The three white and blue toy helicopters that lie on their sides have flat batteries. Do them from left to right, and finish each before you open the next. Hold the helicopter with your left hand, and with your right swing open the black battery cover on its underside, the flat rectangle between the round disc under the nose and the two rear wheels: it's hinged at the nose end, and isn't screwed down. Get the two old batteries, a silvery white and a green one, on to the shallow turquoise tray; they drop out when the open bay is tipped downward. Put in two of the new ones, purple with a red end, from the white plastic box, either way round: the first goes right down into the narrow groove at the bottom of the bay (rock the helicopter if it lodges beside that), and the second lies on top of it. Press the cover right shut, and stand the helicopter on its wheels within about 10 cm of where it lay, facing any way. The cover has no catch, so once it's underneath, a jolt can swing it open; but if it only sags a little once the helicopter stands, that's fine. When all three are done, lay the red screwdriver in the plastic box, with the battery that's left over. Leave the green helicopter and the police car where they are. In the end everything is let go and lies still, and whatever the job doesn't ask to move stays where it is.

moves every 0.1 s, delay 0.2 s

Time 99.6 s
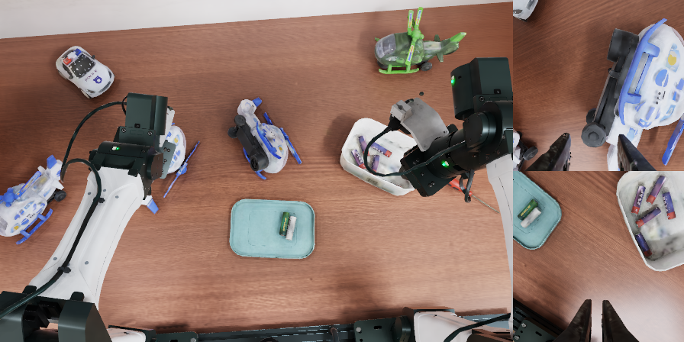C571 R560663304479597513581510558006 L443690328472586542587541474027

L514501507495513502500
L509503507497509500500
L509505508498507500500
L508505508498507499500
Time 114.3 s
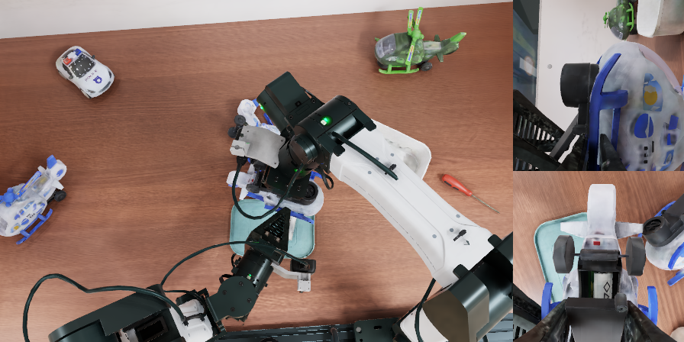C571 R508677306469595501529508595033 L513684295550506586497600495005

R506493498501500505500 L497504501
R502497499500500504500 L497503501
L497503500
L498503500
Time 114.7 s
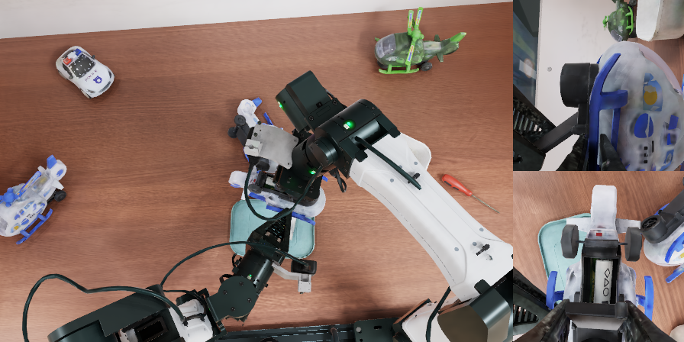C571 R510675305465594503529508596033 L513685295550506586497600494005

L498503500
L498502500
L498502500
L498502500
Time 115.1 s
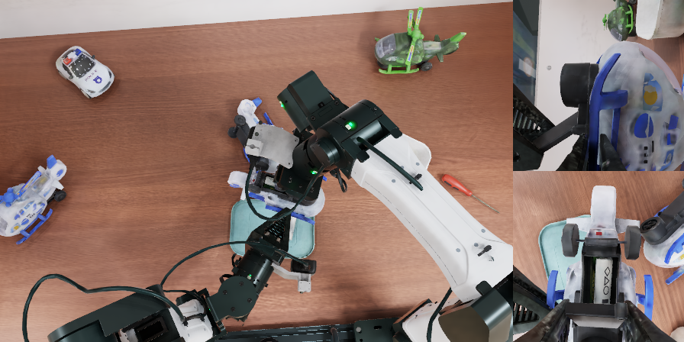C571 R510675305464593503528508596033 L513685295549506587497600494005

L498502500
hold
hold
R500499500500500500514
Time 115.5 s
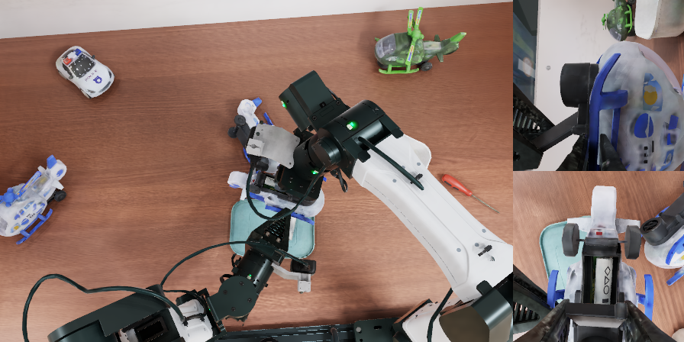C571 R510675305464593502528509596033 L513685295549507587497600494005

R501499500500500500511
R501501501500500499505 L503496500
R502506503 L507487501502502496495
R489508507498500491500 L506487501502502496495
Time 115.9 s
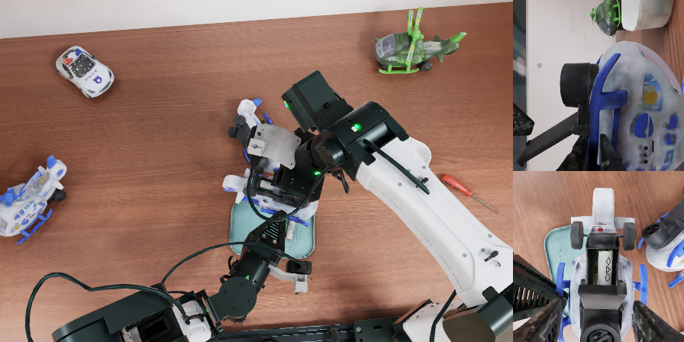C571 R510673305461592503528509596044 L511689295547511587492599492005

R477509510496499485500 L507487501502502496495
R468509515497499482500 L507488500502502496495
R467510515498499482500 L506489501502502496495
R479510513501500487500 L504492500501501497495
